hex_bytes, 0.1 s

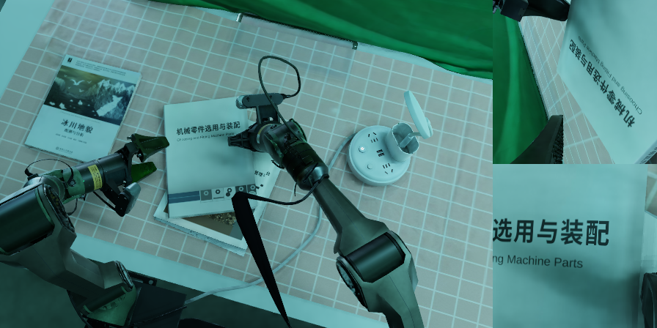R 19 993 385, -22 90 38, 97 17 17, 0. L -188 949 325, 76 45 46, -39 89 -22, 95. Camera 1032, 0 95 31, 100 0 0

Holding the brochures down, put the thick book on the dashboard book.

7EB7FB82D800800800FFF8088478417F78198020A0
